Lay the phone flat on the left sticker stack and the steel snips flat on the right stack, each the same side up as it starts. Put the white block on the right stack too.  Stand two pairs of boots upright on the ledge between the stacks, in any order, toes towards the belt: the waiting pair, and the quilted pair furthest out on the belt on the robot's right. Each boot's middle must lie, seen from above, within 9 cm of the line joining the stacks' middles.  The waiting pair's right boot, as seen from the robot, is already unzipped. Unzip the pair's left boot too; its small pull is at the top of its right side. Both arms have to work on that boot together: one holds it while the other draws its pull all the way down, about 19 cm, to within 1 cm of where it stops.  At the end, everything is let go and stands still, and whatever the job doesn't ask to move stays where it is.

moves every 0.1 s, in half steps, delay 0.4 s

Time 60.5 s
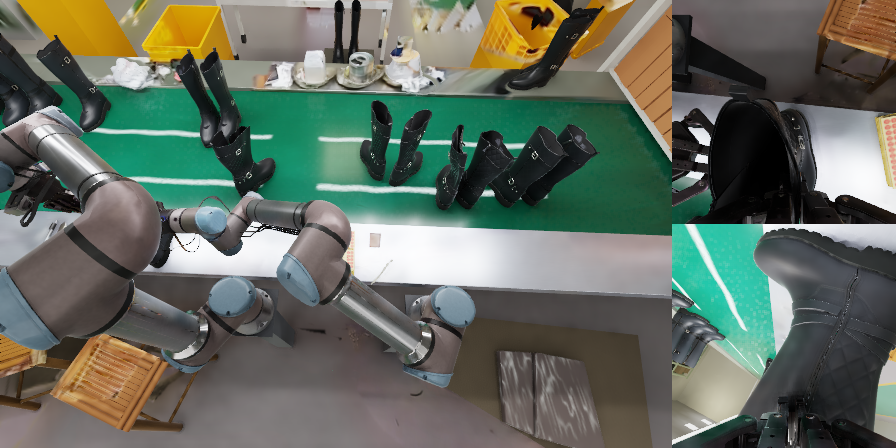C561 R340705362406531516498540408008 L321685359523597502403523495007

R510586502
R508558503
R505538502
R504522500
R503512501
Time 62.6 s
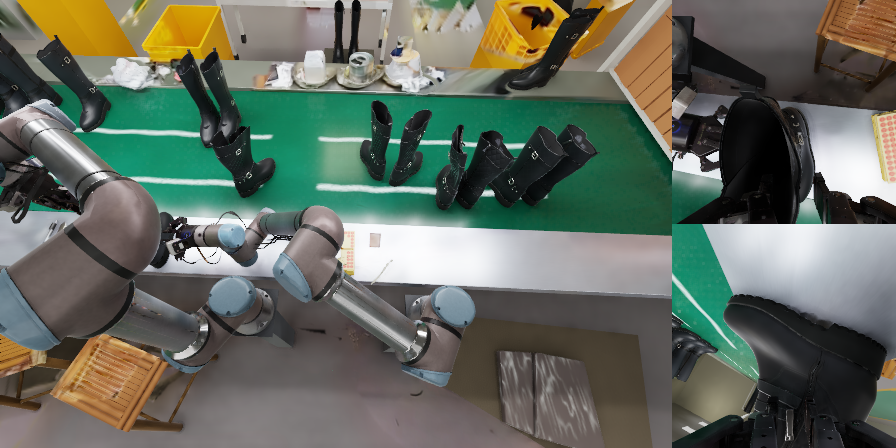C561 R348729362406532515498539408025 L320678359522597503403522495037

R693436605472540475500 L666490630505528522506
R693436607472542475500 L674498633505530522506
R693436607471542473500 L677502634505530522506
R693436607471542473500 L678504636505530522500
R693438607471540473500 L678504636505530522505
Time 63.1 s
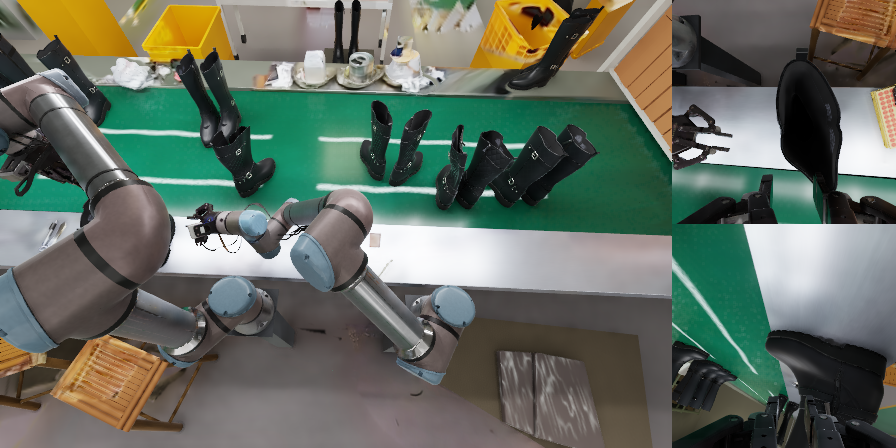C561 R371720371412541523490532406025 L331666370517599503401517503037

R695438606471540473500 L678504636505530522500
R695438606471540473500 L678504636505530522500
R695438606471542473500 L680504637505530522500
R695436606471542473500 L680504637505530522500
R695436606469542474500 L680504637505530522500
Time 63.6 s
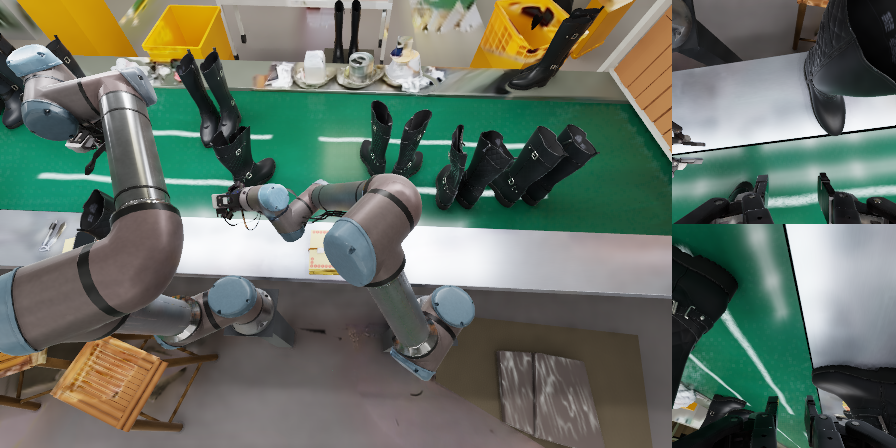C561 R402710389426558534471519406025 L359666393505600504402504520045

R695436606470542476500 L680504637505530522505
R695436606470542476500 L679504640505530522505
R695432606472540475500 L676502637507530521507
R694432605472540475500 L672502634507528521507
R694432605471540473500 L645502611505524517505
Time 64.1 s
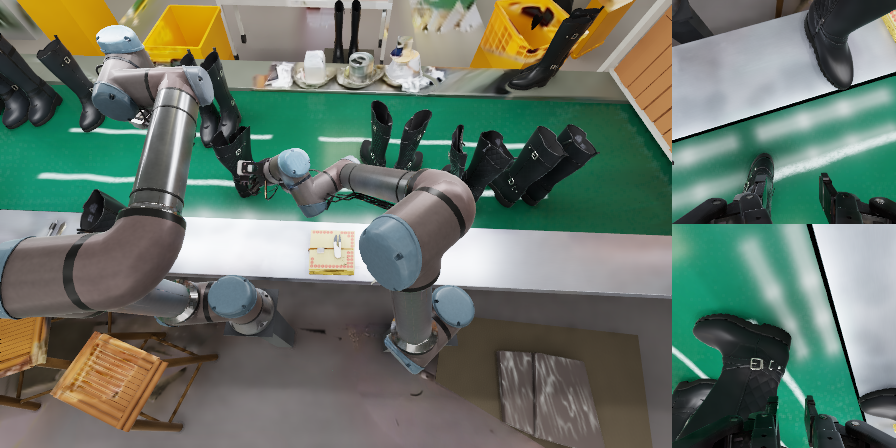C561 R431701406443573538454510412025 L386666413494600507407492535047

R694432605471540473500 L619502592505520515500
R694432605471542473500 L579502561502514510500
R694432605471542473500 L549502537501508506500
R694432605471542473500 L527502521
R694432605472542475500 L514502511
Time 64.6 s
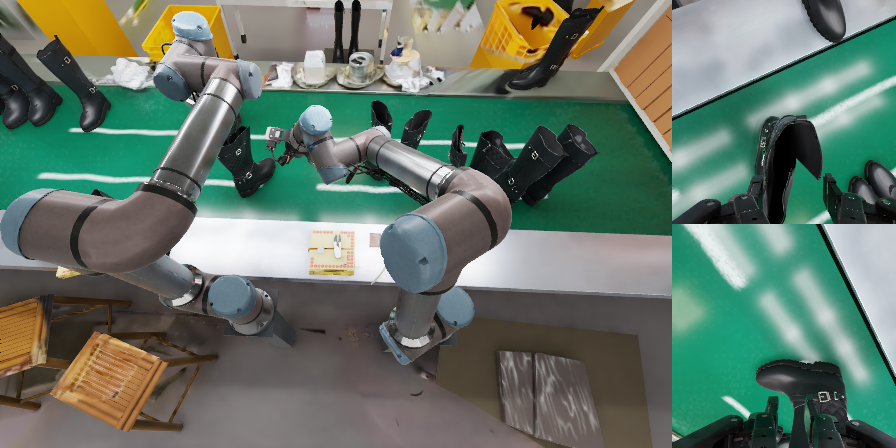C561 R460692422462585536437504422025 L411666433485598512414481548053

R694434605471540473500 L507502506
R694434605471540473505 L503502503
R694434603471540473505
R694434603471540473505
R688436601472540475505
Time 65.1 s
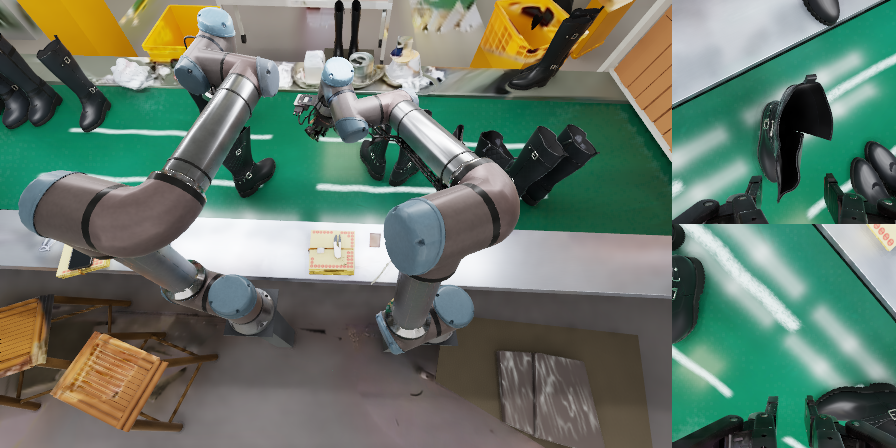C561 R489682438481594528422503437025 L419666439483598513417478552055

R685438598472540475500
R656448582478534479500
R627458566481528482500
R587472543488518488500
R552482525492510492500
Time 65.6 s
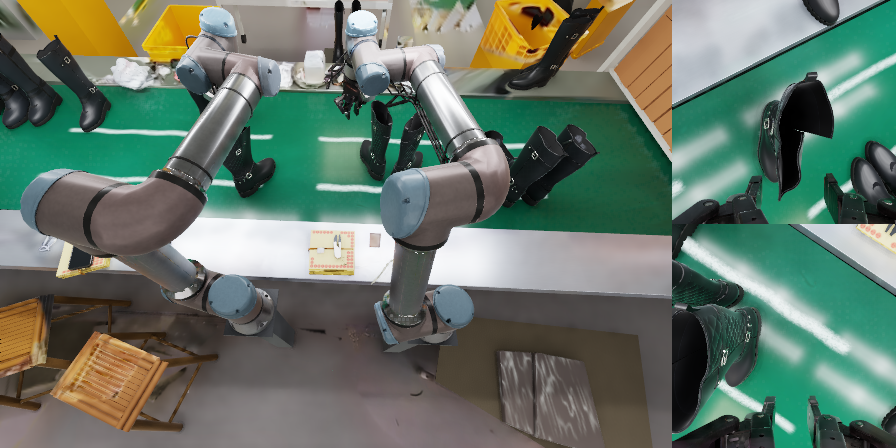C561 R518673454499599516412507454030 L419667440482598513417478552055

R530490513497506497500
R516494506
R508496503
R505498502
hold
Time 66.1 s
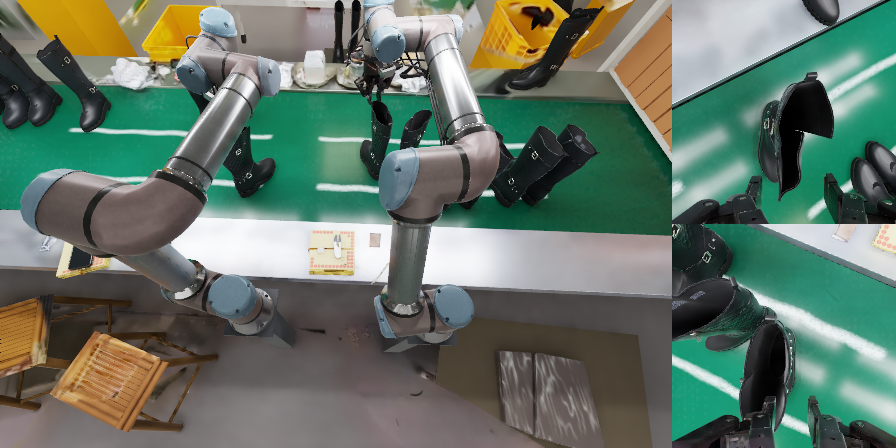C561 R534667463509599506407510465030 L419667440482598513417478552055

hold
hold
hold
hold
R498522505500504500500 L497522503500498500500
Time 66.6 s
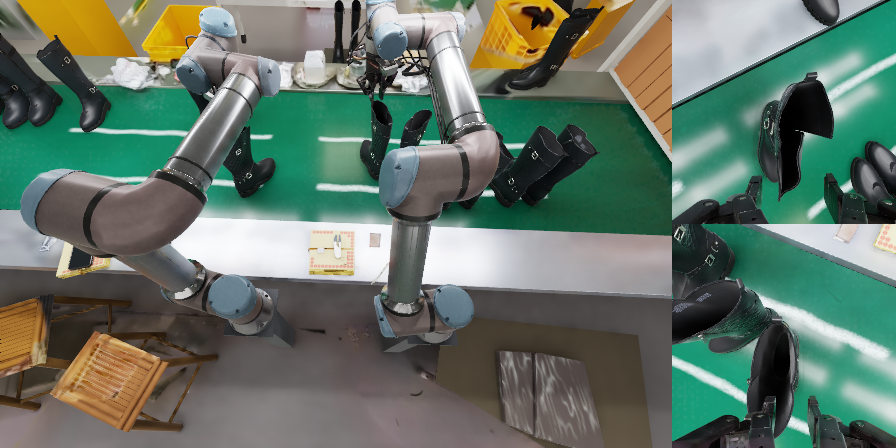C561 R536666464509599506407511466030 L419667440482598513417478552055

R499546512500510500500 L493546510500496500500
R500580520500514500500 L489578516500494500500
R502606523500516500500 L485604520500492500500
R504612520500512500500 L482610519500494500500
R506612515499508498500 L481608517
R508598509 L482596514
R507586506 L485584511
R506562504 L491560508
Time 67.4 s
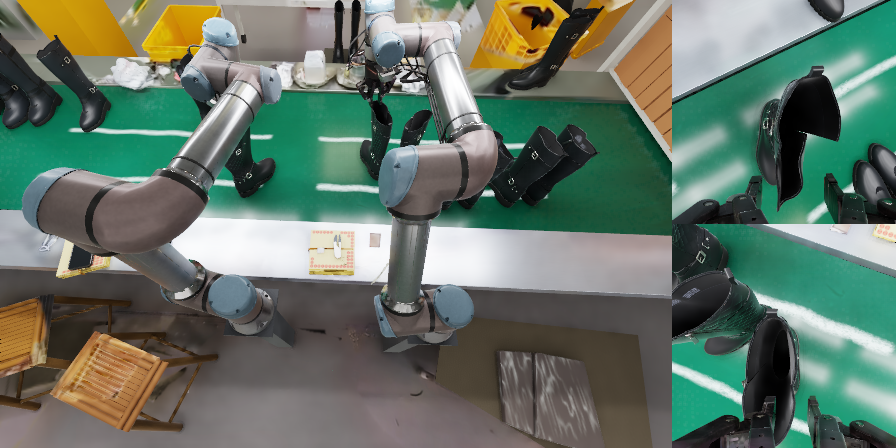C561 R536674466509599505405510471030 L418674441482598513416478550055

R505540502 L493540505
R503524501500500500471 L497522503500500500460
R502512499500500500471 L498512501500500500460
R502506499500500500471 L498508501500500500460
L500504500
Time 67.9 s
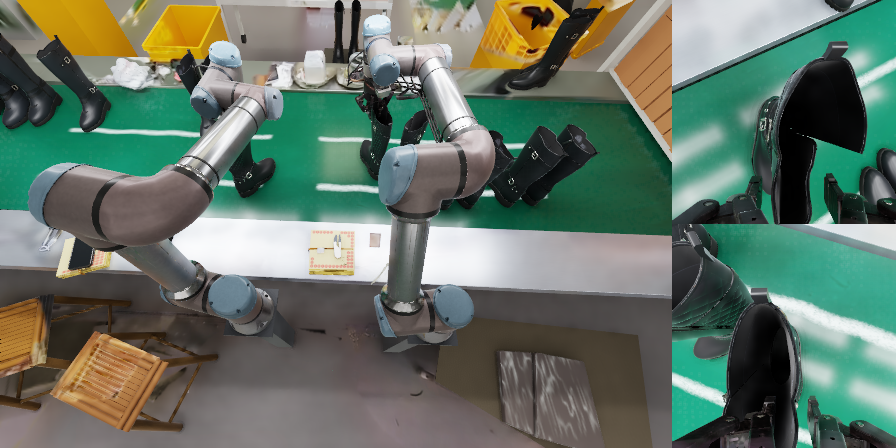C561 R537688468510599505404511473030 L416687443482598513416478549055

R500498500500500500484 L500502500498500501460
R500496500500500500493 L500500500498500501464
R500496500500500500493 L500500500498500501464
R500496500500500500493 L500500500500500500464
R500496500
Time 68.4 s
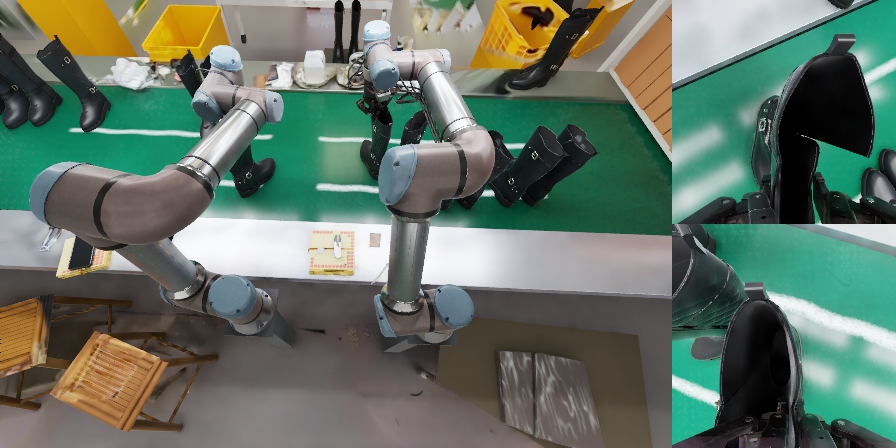C561 R538690468510599505404511473007 L415690443482598513416478549036

R500496500
R500478500 L500474500
R500460500 L500446500
R497442497 L498422496
R495428498 L498400495
R489422494 L487406481500496500490
R484420489 L480422469500494500490
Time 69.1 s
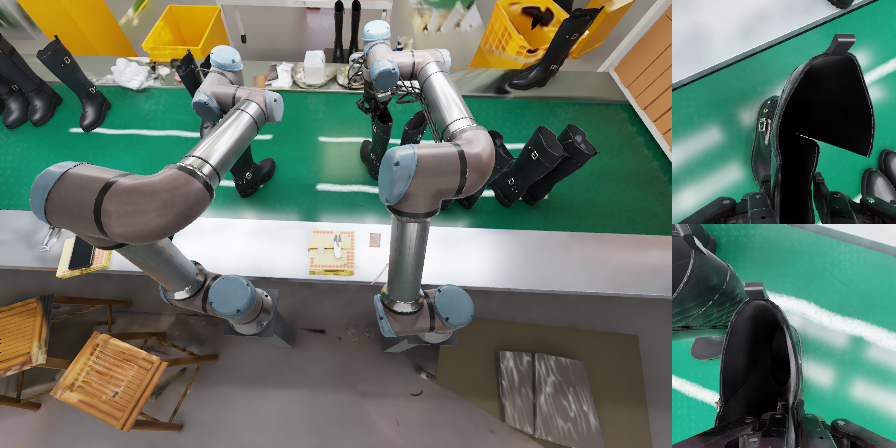C561 R538690468510599505404511473007 L415689443482598513416478549036

R466434478500504500493 L466446447500490500490
R452448466 L454464431502488499490
R436462454501508502493 L439478407503484501490
R423472444503508501493 L427490388501482502490
R409480433503510501493 L413494366501478502490
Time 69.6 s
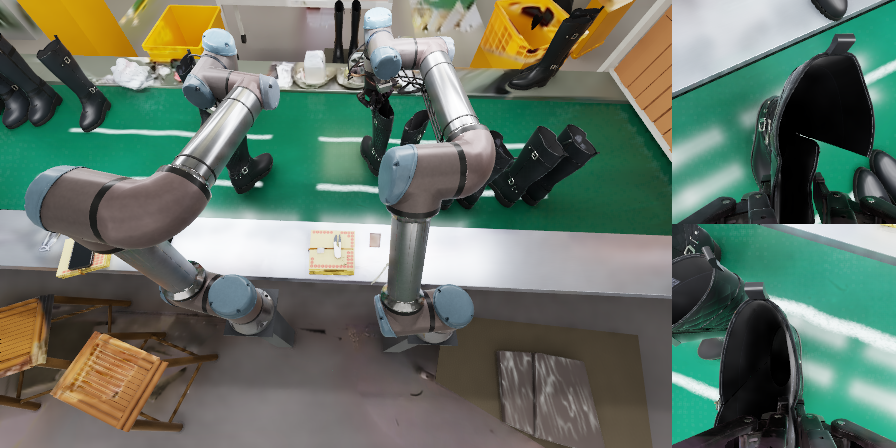C561 R537682467510599504404511473007 L414679441482598512415478548036

R399486424500510500493 L403498348500476500490
R390490417500510500493 L393500335500472500490
R383490414500510500493 L389500326502472499490
R382492410500512500493 L386502321502470499490
R382492410502512499493 L385502319502470499490
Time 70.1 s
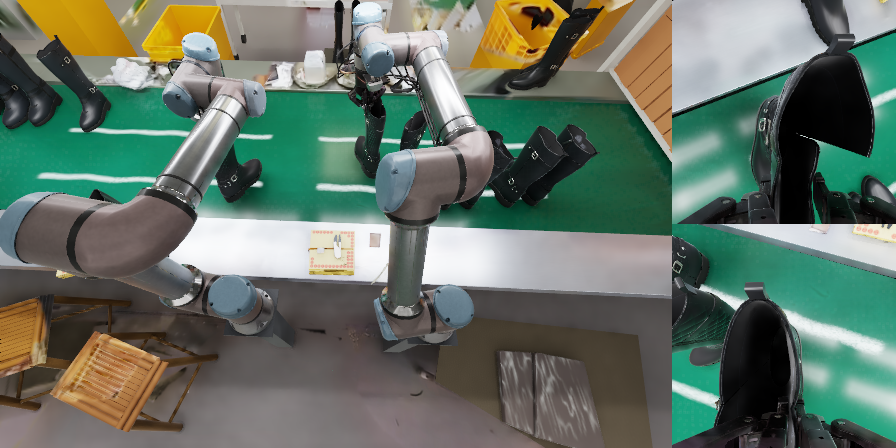C561 R528677460510599504403511477007 L405676427481598510412478541036

R381492408502512499493 L385502319500470500490
R379492409502512499493 L387502322500470500490
R379492409502512499493 L394502333500472500490
R379492409500512500493 L403502344500474500490
R381492408500512500493 L416502362500478500490
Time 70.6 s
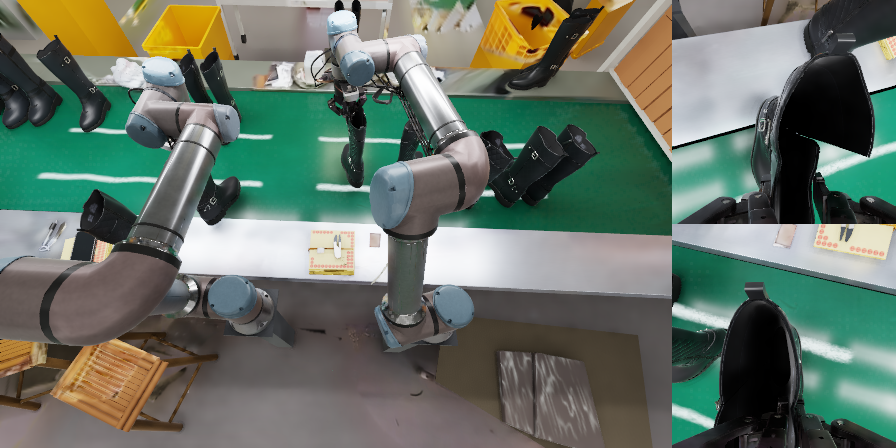C561 R511677448510599503402511483007 L388676402480598508406478528036

R381494408501512502493 L425502380500480500490
R380494406501510502493 L440506402501484502490
R380494406501510502493 L451508419501488502490
R381494404500510500493 L466520443501492502490
R385492402500512500493 L477528462501494502490
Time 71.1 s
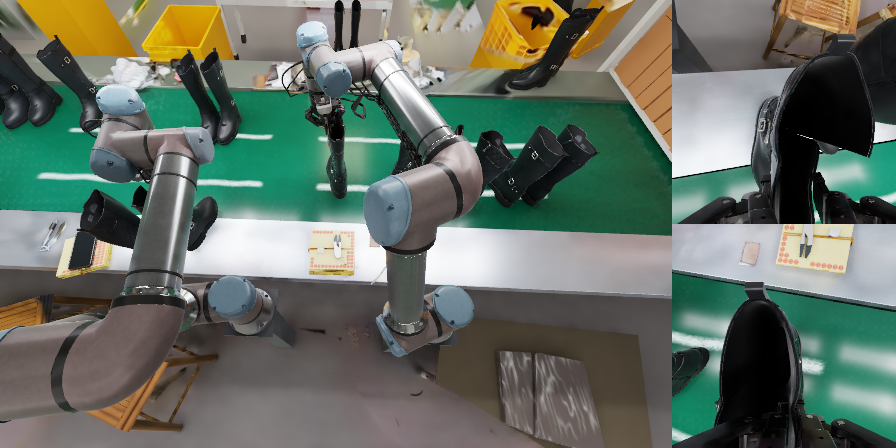C561 R493677435511599503401511489007 L372677378479598505403478514036

R388492399500512500493 L486532478
R391494395500510500493 L493534488
R393496392500510500493 L495524493500498500518
R396496388501510502493 L497514497502500499518
R407496382501508502493 L497506499502500499518
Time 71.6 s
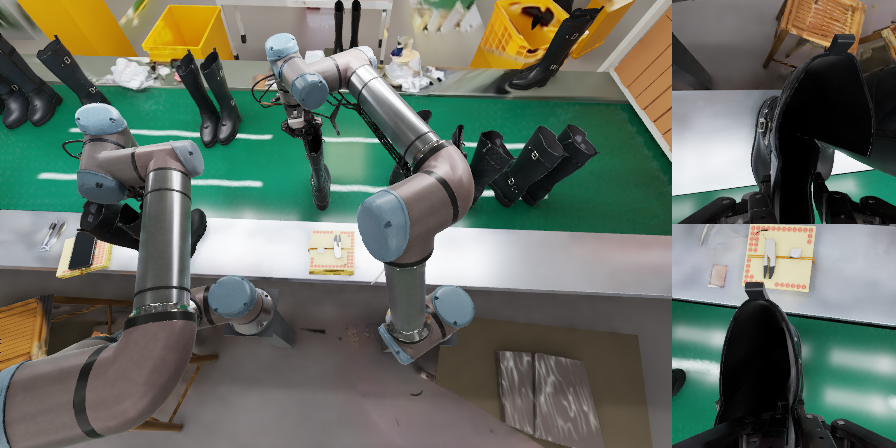C561 R475677421511599502401511494007 L365680366478598503403478508036

R415496376501508502493 L499502498502500499518
R430498369500506500493 L500500500500500500518
R439496365500506500493
R452496360 L506470499
R461498356 L512442497
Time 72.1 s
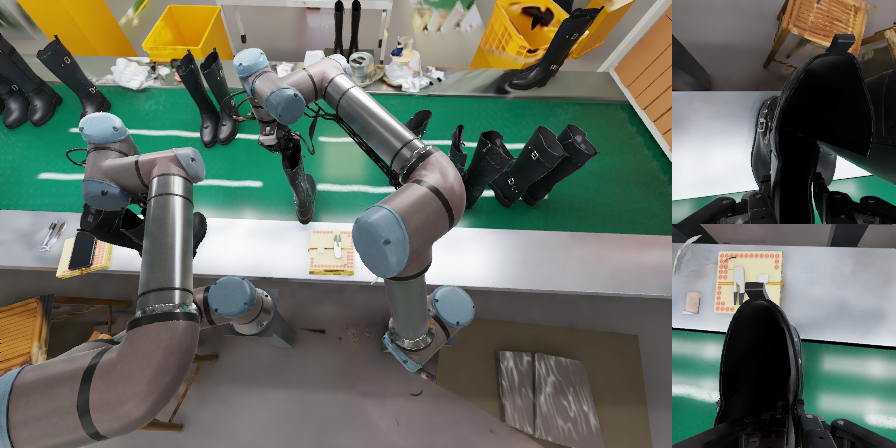C561 R460678405511599502401511500007 L364684365478598503403478507044

R474498356 L509396481501496497500
R484498359 L503358462501492497500
R490498367 L467364420500484491509
R494500376 L434382385501474487509
R496500391 L403408355501468482516
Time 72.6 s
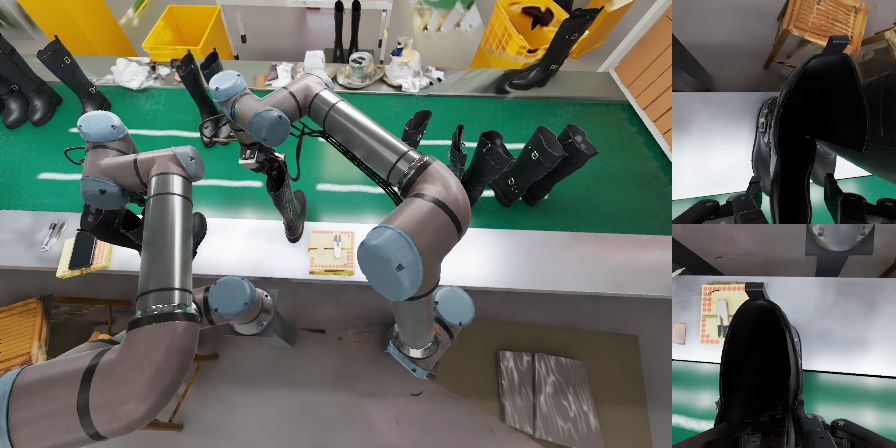C561 R451678385511599501401511503007 L365681365478598503403478507054

R497502403 L385428338502464479516
R498510426 L379440333502462479517
R499518448 L376448332502462479514
R498522466 L395458356501468482511
R498524477 L413466381501474487509
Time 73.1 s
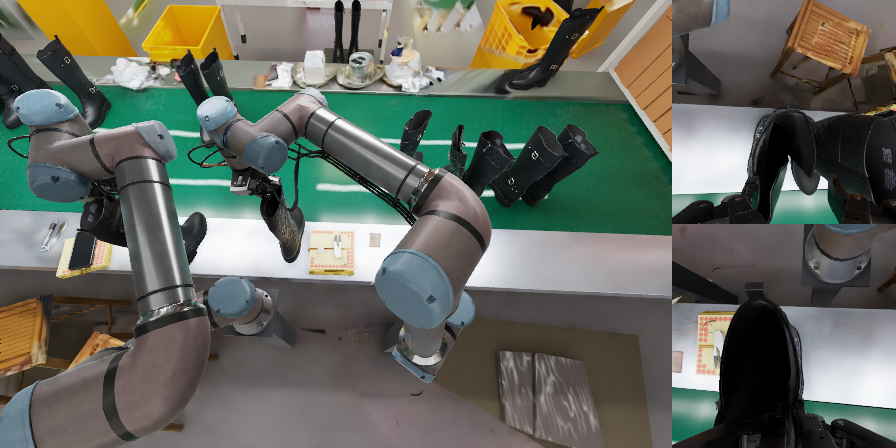C561 R450679366512599501401512503007 L358664353483599501401483498062

R498522486 L443476420500482491505
R498520490 L466484452502490495500
R498514495 L482490473501494497500
R498506496 L491494489
L496496495
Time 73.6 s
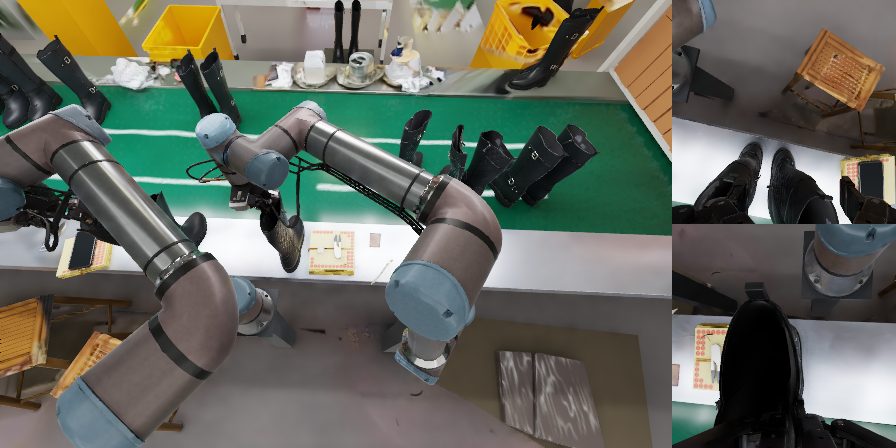C561 R450683359512599501401512503007 L342656330493600500402493480078

hold
hold
hold
hold
hold
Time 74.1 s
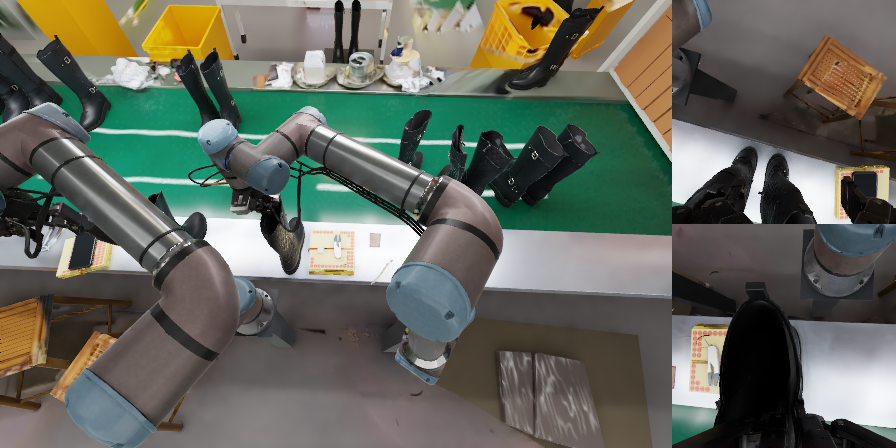C561 R450685358511599501401511503007 L338655325495600500403495477079

hold
R499498498500500500523 L488496483499498498500
R499496498500500500523 L475492467500494496500
R499496498500500500523 L457486442501488493506
R499498498500500500523 L442480423500482491507
R497470497500500500513 L443480425500482491508
R495442498 L448482431500484491508
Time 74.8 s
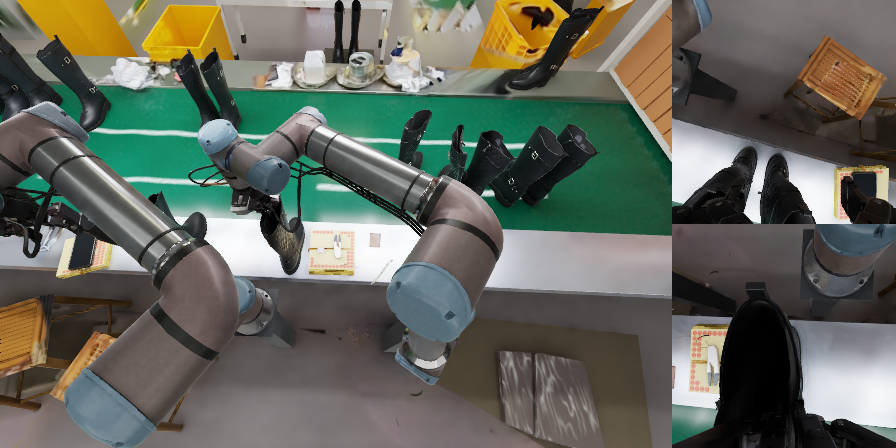C561 R449685358511599501401511503007 L338655325495600500403495476079

R501396506503502501500 L463488451499490494500
R506360515501504502500 L477492468500494496500
R551376546501510502500 L487496481
R594400575502516504500 L494498492
R634436596502520505500 L496500495
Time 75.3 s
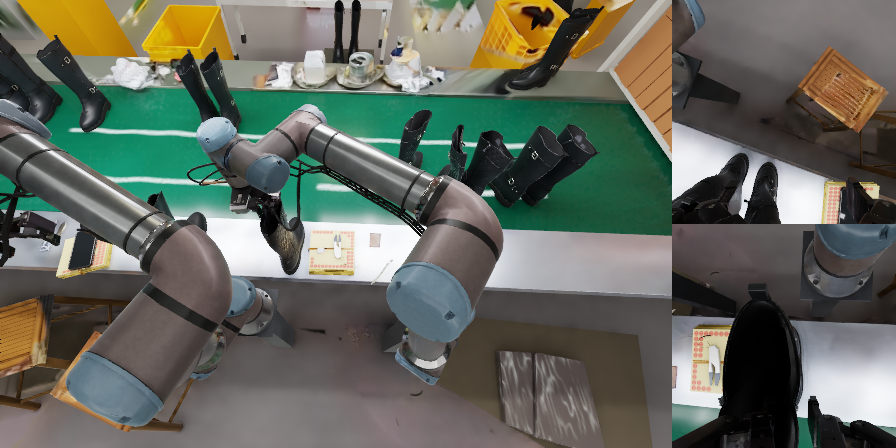C561 R449682358511599501401511503030 L331652315499600500405499469086

R657462610502524505500
R671482617502526505500
R678492621502526505500
R680496622502526505500
R681498624502526505500
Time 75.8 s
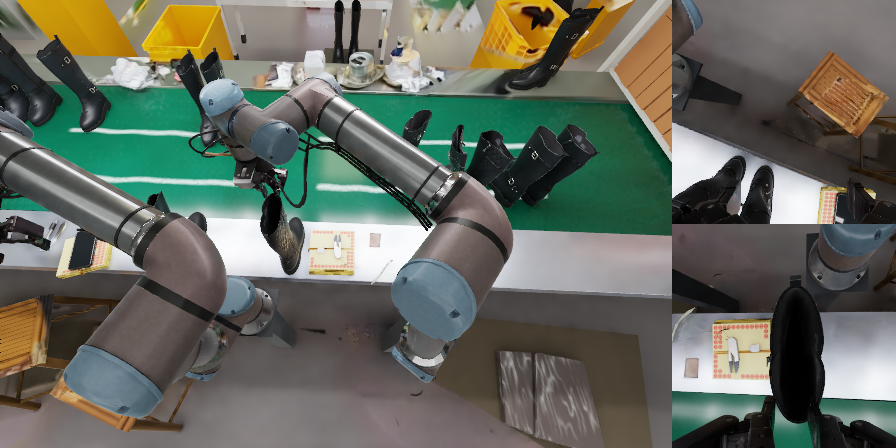C561 R458667366510599501401510509030 L328651312500600500406500467087

R681500624502526505500
R681500624502526505500
R681500624502526505500
R681500624502526505500
R682498626502526505500
